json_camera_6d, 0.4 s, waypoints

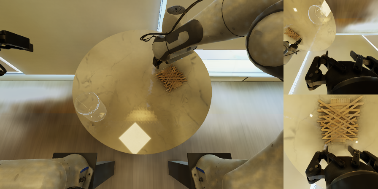R 129 -176 839, 0 41 91, -88 44 -20, 81. L -358 -133 402, -1 -8 100, -100 -3 -1, 88. Camera 718, 0 -40 -92
{"right": {"position": [0.129, -0.176, 0.839], "rotation": [0.483, 0.796, -0.364, -0.876, 0.440, -0.199], "gripper": 0.081}, "left": {"position": [-0.358, -0.133, 0.402], "rotation": [-0.027, 0.996, 0.082, -1.000, -0.026, -0.015], "gripper": 0.088}}

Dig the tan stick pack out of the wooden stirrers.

{"right": {"position": [0.128, -0.173, 0.853], "rotation": [0.482, 0.807, -0.341, -0.876, 0.440, -0.198], "gripper": 0.082}, "left": {"position": [-0.358, -0.133, 0.402], "rotation": [-0.027, 0.996, 0.082, -1.000, -0.026, -0.015], "gripper": 0.088}}
